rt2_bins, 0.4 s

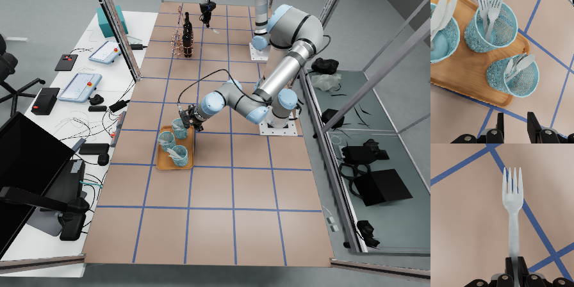R 500 -550 121, -19 5 -98, 50 87 -5, 10. L 549 570 238, 35 -34 -87, 40 -79 46, 28. Camera 449 1137 1026, -3 -49 -87, -100 -1 4

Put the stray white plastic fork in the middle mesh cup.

0 126 131 131 128 128 124 255 128 128 128 128 128 128 174
